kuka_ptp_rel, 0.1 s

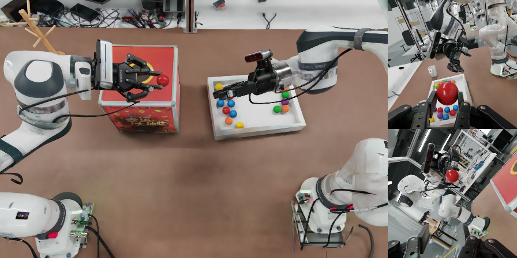R joints 68 -22 -39 -149 91 111 -80, 284 -98 414, -27 96 -2, 57 14 -81, 51. L joints -10 -33 -26 -145 -97 124 122, 323 84 456, 6 -94 -33, -97 2 -24, 34. Camera -73 23 1027, 38 -5 -92, -9 -100 2

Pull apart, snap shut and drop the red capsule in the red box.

R: PTP_REL {A1 -0.63, A2 3.99, A3 -0.84, A4 3.98, A5 -4.72, A6 -2.31, A7 -2.15}
R: GRIP(50.0)
L: PTP_REL {A1 1.80, A2 2.95, A3 0.53, A4 2.07, A5 3.33, A6 -0.52, A7 -1.29}
L: GRIP(0.0)
